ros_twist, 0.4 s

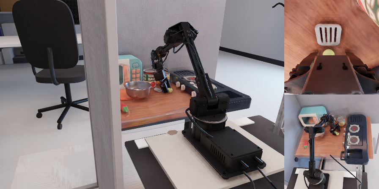R 407 -62 16, -21 -27 -94, 79 -61 0, 44. Camera -435 338 366, 88 -29 -38, -31 -95 0

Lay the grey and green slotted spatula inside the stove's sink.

twist: {linear: {x: 0.005, y: 0.005, z: 0.008}, angular: {x: 0.00, y: -0.03, z: 0.04}}
gripper: {position: 0.039}
